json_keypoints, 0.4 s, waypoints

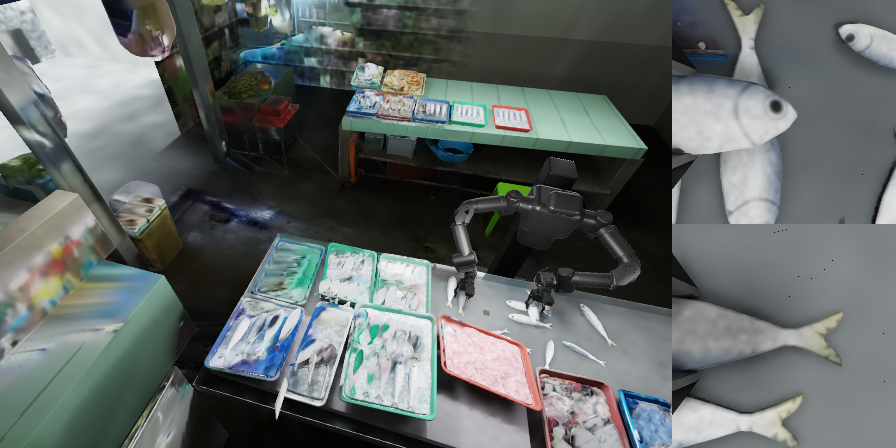R 419 -335 12, 16 1 -99, 10 -99 1, 57. L 384 49 48, 31 3 -95, 9 -100 0, 54. Camera 1717 -632 1717, -66 -26 -71, -37 93 0
{"right": {"points": [400.2, -335.7, 130.1, 415.5, -296.4, 11.4, 423.4, -372.6, 11.9]}, "left": {"points": [346.9, 45.8, 162.3, 387.6, 12.1, 48.3, 381.0, 86.3, 48.3]}}

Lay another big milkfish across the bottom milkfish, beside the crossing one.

{"right": {"points": [399.3, -332.7, 130.1, 413.9, -296.7, 11.4, 421.0, -365.9, 11.6]}, "left": {"points": [346.0, 46.5, 150.5, 387.2, 5.2, 36.4, 379.2, 95.0, 36.6]}}
